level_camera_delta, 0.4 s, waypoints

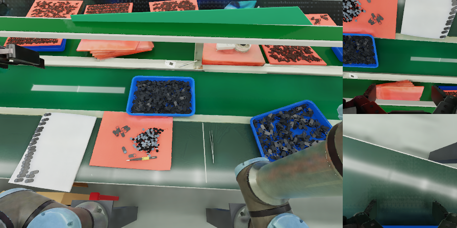R 581 746 111, -1 100 0, -98 -1 -22, 87. L -371 322 309, 0 87 50, -100 0 -1, 87. Camera 755, -1 89 46, 100 1 0

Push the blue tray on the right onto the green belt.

R485496526504504500501
